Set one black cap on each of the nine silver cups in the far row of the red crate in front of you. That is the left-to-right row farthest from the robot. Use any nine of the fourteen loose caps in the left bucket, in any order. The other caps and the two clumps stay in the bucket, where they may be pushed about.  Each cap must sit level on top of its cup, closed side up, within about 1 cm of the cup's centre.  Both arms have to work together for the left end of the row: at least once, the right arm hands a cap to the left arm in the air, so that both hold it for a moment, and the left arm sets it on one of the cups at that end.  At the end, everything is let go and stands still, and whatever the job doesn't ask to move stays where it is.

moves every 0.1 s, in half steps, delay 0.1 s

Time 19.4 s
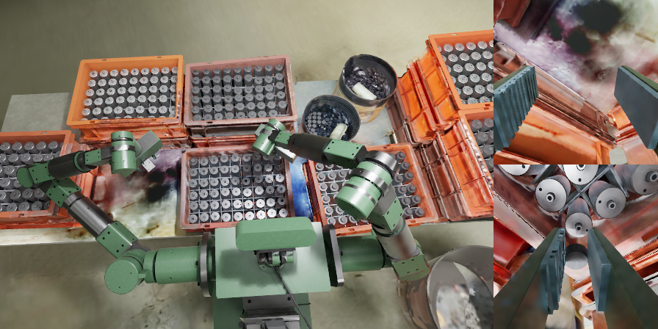C570 R527747354511598514420500560017e560622293 L404727336485598514430500428059e344689309

Re532494532 L451488485e464490441
L478494493e480484465
L494496500
hold
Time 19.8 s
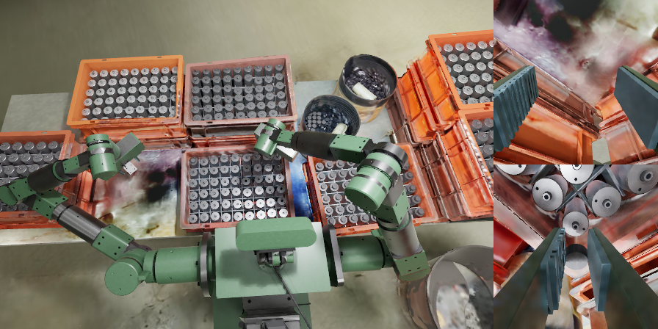C570 R527746354510598514420499560017e563622296 L397725334485598515431500427059e337689300

hold
R500516500
R500534498
R500546498
R500550498e499518538
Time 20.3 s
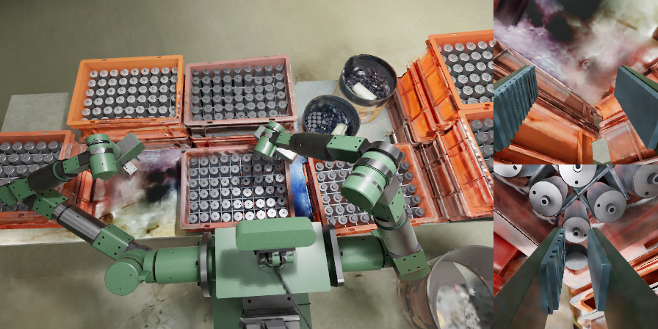C570 R527752354510598514420499560017e562624299 L397725334485598515431500427059e337689300

R500536498e513514543
R500520498
R500508500
hold
